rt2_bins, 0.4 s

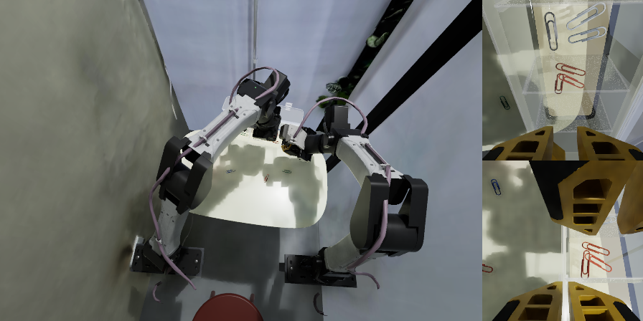R 367 -110 94, 24 70 -68, 97 -16 18, 2. L 399 -64 119, 14 -30 -94, 97 -16 20, 15. Camera 8 16 817, 38 2 -92, 7 -100 1

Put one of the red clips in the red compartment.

0 136 123 130 128 129 128 255 91 144 130 144 134 116 217
